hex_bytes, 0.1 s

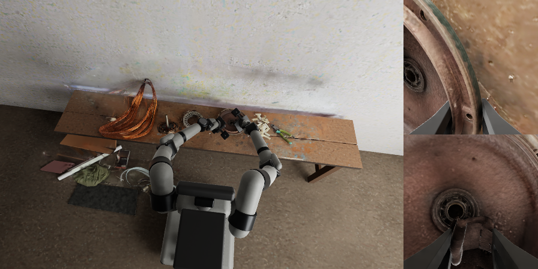R 256 1247 737, -29 80 53, 77 -13 62, 34. L 153 1249 700, 40 87 27, -73 48 -49, 24. Camera 1281, 2 89 46, 100 -2 0

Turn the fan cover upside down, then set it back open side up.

7FE8147FF800800800FFF800800800800800800FFF
